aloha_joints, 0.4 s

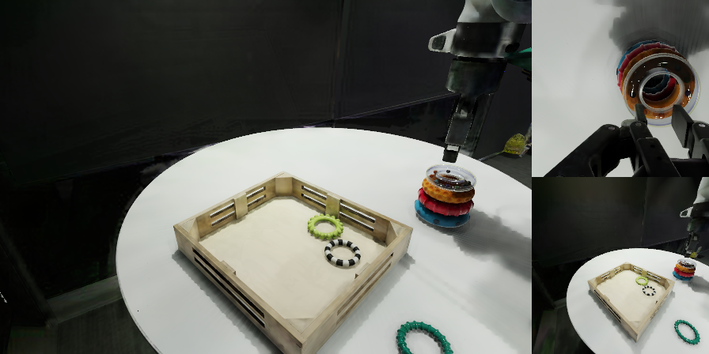R joints 17 6 -17 -124 2 130 -28, 549 4 133, 0 1 -100, -46 89 1, 31. Camera 281 549 376, 77 -42 -49, -50 -86 -4
[0.296, 0.112, -0.298, -2.171, 0.038, 2.276, -0.488, 0.35]

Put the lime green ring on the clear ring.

[0.365, 0.181, -0.245, -2.086, 0.029, 2.258, -0.322, 0.35]
